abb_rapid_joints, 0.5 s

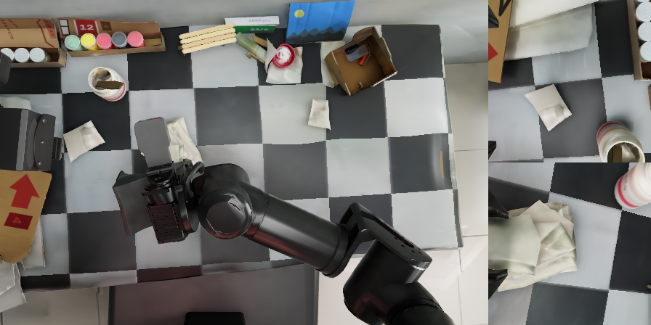R joints -17 -10 59 -96 -93 37 -83, 312 62 75, 29 4 -96, 13 -99 0, 51. L joints -43 56 -58 -88 128 72 61, 375 301 135, 0 0 -100, -18 -98 0, 105. Camera 301 -29 872, 1 -7 -100, -10 -99 7
T_ROB_R: MoveAbsJ [-16.7,-10.4,59.2,-95.6,-92.8,36.9,-82.7], vmax, fine, tool0;
T_ROB_R: g_MoveTo 51.3;
T_ROB_L: MoveAbsJ [-42.8,55.9,-58.5,-87.6,127.8,71.6,60.5], vmax, fine, tool0;
T_ROB_L: g_MoveTo 104.5;

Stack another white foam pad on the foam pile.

T_ROB_R: MoveAbsJ [-22.5,-10.1,62.3,-90.2,-95.5,35.5,-79.3], vmax, fine, tool0;
T_ROB_R: g_MoveTo 40.2;
T_ROB_L: g_MoveTo 104.6;
